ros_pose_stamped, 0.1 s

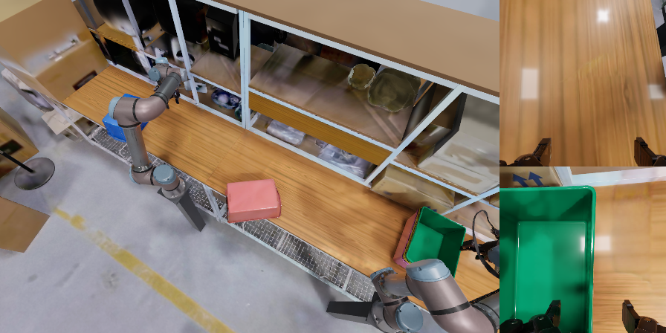R 412 -872 245, 3 8 -100, -5 -100 -8, 68. L 457 1025 175, -30 -21 -93, -95 6 30, 88. Camera -303 -58 1479, 41 25 -88, 51 -86 0
right_pose: {position: {x: 0.4116, y: -0.8720, z: 0.2452}, orientation: {x: -0.999, y: 0.027, z: -0.015, w: 0.038}}
right_gripper: {position: 0.0684}
left_pose: {position: {x: 0.4567, y: 1.0255, z: 0.1753}, orientation: {x: 0.685, y: -0.704, z: -0.032, w: 0.185}}
left_gripper: {position: 0.0876}

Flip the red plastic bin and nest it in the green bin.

right_pose: {position: {x: 0.4116, y: -0.8721, z: 0.2453}, orientation: {x: -0.999, y: 0.027, z: -0.015, w: 0.038}}
right_gripper: {position: 0.0690}
left_pose: {position: {x: 0.4448, y: 1.1631, z: 0.1819}, orientation: {x: 0.714, y: -0.687, z: -0.002, w: 0.131}}
